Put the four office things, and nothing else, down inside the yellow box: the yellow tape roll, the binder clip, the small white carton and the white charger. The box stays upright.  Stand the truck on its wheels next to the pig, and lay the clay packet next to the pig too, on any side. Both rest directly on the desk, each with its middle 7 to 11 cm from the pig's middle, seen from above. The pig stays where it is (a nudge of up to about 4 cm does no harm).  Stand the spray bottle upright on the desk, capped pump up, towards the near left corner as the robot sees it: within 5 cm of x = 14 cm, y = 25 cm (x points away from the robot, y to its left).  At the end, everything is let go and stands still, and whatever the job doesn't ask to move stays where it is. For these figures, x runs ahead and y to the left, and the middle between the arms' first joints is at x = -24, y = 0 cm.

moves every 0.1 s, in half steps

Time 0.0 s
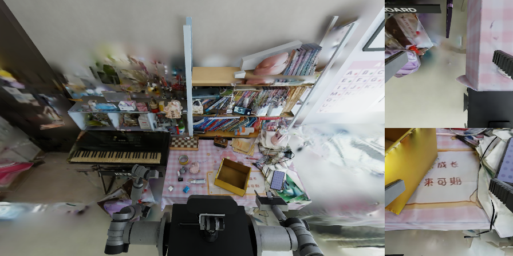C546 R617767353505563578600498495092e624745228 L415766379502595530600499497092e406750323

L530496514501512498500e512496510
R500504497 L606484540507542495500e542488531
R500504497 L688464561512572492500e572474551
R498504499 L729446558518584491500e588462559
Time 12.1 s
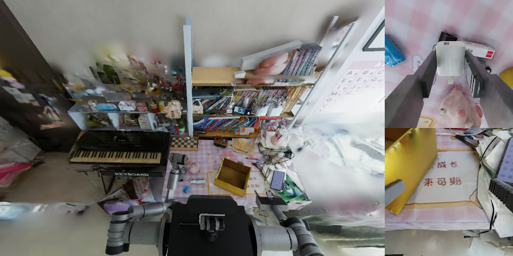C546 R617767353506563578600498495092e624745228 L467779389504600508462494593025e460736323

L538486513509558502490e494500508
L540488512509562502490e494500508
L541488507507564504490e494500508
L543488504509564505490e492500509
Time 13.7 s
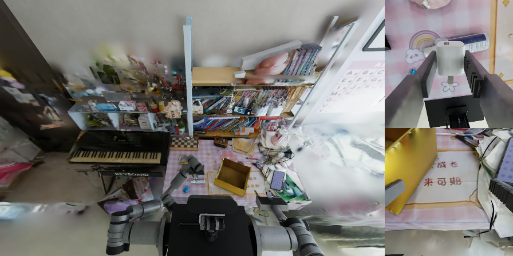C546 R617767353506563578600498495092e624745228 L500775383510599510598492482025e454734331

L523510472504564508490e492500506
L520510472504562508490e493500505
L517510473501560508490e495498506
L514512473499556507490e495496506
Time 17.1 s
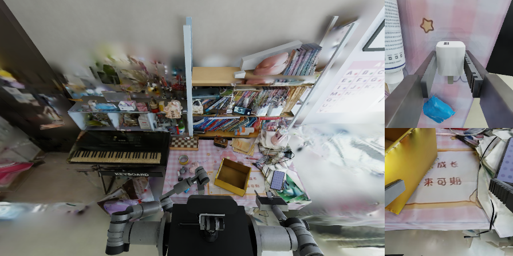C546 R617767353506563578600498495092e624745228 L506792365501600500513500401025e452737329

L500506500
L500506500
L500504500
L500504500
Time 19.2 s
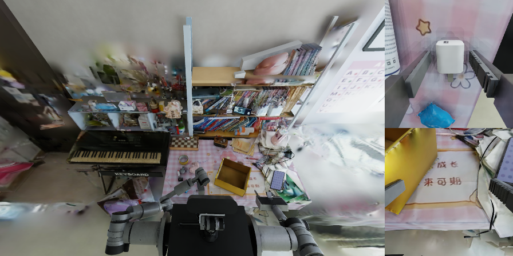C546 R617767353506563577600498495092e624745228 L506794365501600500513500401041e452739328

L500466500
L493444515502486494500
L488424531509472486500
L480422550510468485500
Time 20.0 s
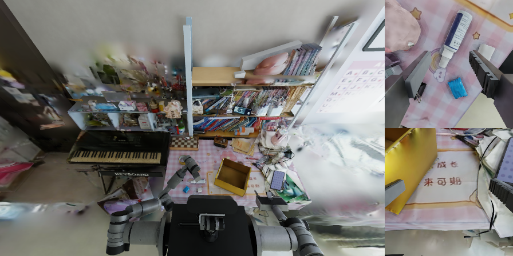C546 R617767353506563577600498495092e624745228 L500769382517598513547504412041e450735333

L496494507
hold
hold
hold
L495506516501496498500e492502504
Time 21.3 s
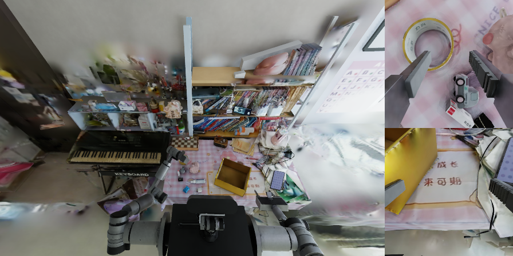C546 R617767353506563577600498495092e624745228 L477776424525591533579501438041e433734340

hold
hold
hold
L505510504500500500492
L508520509500500500492
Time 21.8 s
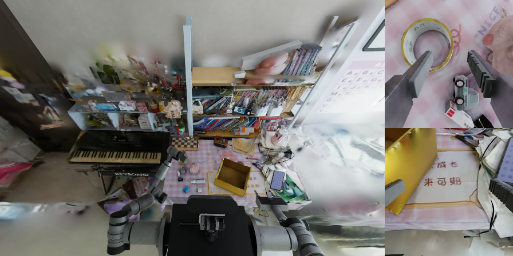C546 R617767353506563577600498495092e624745228 L477777424525591533579501438036e433734340

L511522509
L511522509
L508514506
L503512505
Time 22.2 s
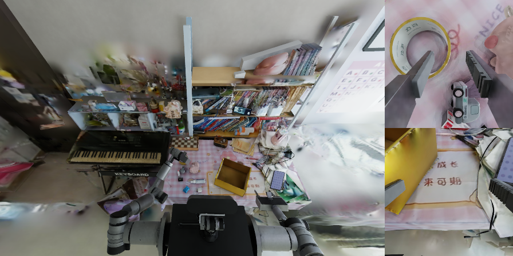C546 R617767353506563577600498495092e624745228 L479782425525591532579500438034e434734340

L505516507
L505518507
L505516507
L505514504
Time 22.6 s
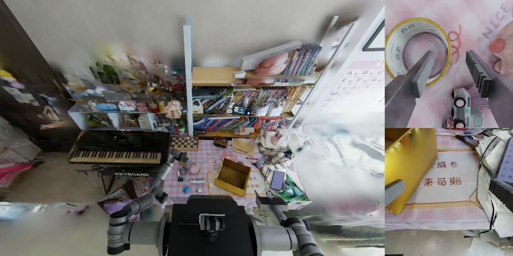C546 R617767353506563577600498495092e624745228 L480785427525591532579500438034e434734340

L505510504
L503510505
L502510504
L503508503
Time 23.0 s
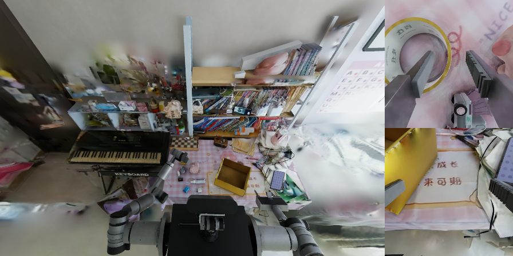C546 R617767353506563577600498495092e624745228 L481787428525591532579500438034e435733341

L503508503
L502508504
L500506503
L502506501
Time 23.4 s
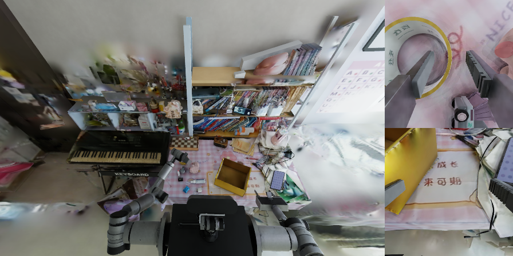C546 R617767353506563577600498495092e624745228 L481789428525591532579500438034e435733341

L503506503
L502504501
L502504501
L500504503
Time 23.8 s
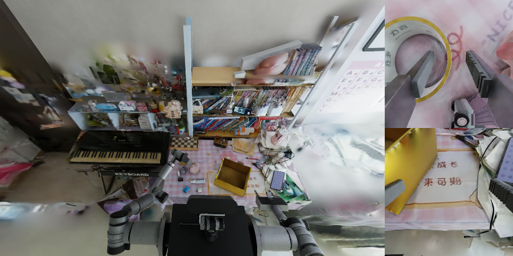C546 R617767353506563577600498495092e624745228 L482790429525591532579500438034e435733341

L500504503
L502504501
L502504501
L502504501
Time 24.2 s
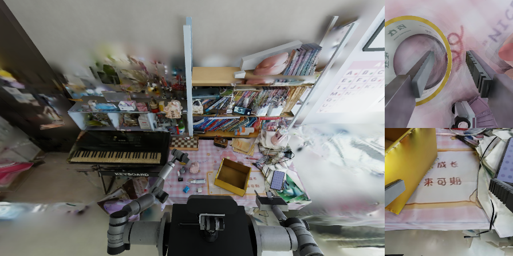C546 R617767353506563577600498495092e624745228 L482791429525591532579500438034e435733341

L502504501
L502504501
L502504501
L502504501
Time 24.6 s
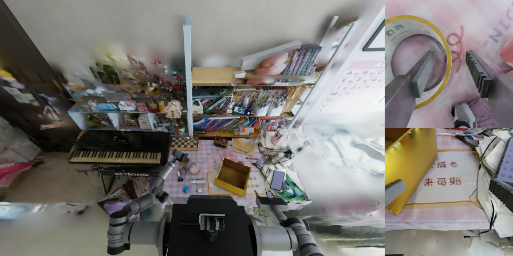C546 R617767353506563577600498495092e624745228 L482792429525591532579500438034e435733341

L502500501
hold
hold
hold
hold
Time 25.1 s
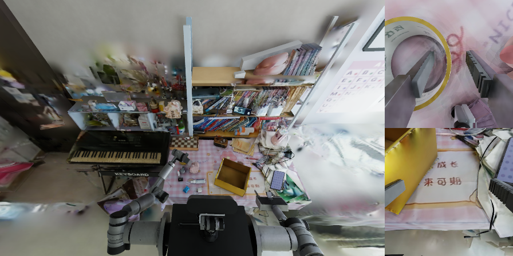C546 R617767353506563577600498495092e624745228 L482792429525591532579500438034e435733341

L500500500500500500465
L500500500500500500465
L500500500500500500476
L500500500500500500490
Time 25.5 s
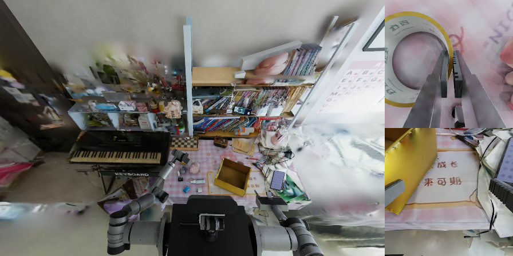C546 R617767353506563577600498495092e624745228 L482792429525591532579500438005e435733341

L500502500500500500495
L500500500500500500495
L500500500500500500495
L500482500
L500466500
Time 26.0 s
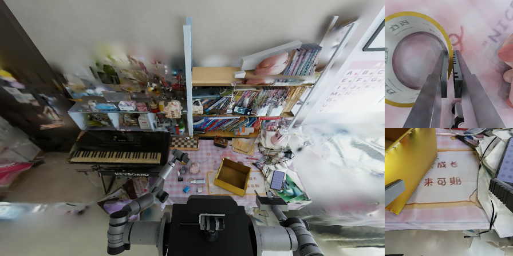C546 R617767353506563577600498495092e624745228 L482791429525591532579500438005e435732341

L515442494502516494495
L530424486505532491495
L550420476506534489495
L564422469506534489495
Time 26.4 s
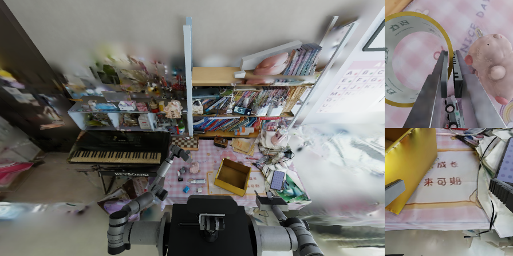C546 R617767353506563577600498495092e624745228 L490774426537588529563499423005e435730344

L565436468506536489495
L562446468508534491495
L534472484504518495495
L508494496
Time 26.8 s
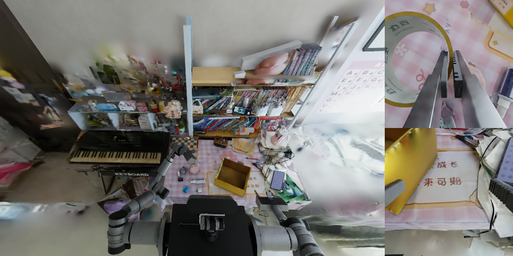C546 R617767353506563577600498495092e624745228 L501764420547585523547498412005e437727345

hold
hold
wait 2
L536496491500504497495e513494500
L627486459499512494495e550478499
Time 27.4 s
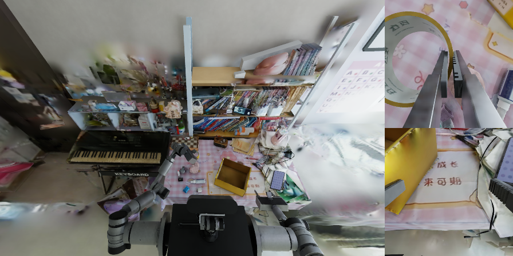C546 R617767353506563577600498495092e624745228 L507765418548585522545498411005e440725345

L719470415501522493495e589456495
L761454380504528493495e610438489
L743448363506526492495e609432478
L693452374508520494495e591440474
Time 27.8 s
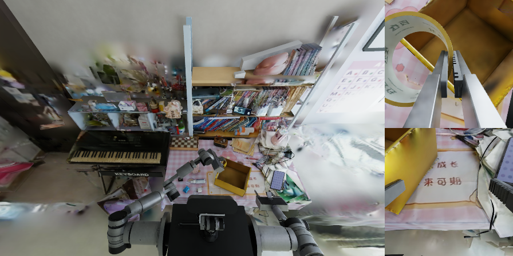C546 R617767353506563577600498495092e624745228 L554756396556582516530498405005e459715342

L615468419507512498495e558458480
L542486470503506500495e522480492
L507496495
hold
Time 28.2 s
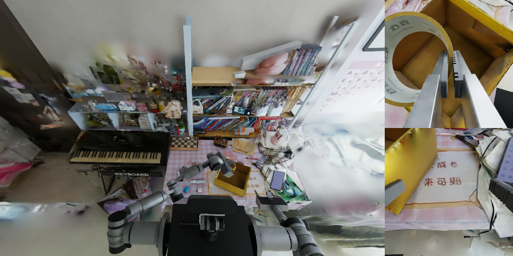C546 R617767353506563577600498495092e624745228 L568752385558581514525500403005e466710340

hold
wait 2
L502536504e499514494
L505618507e498542480
L500676500e496562471
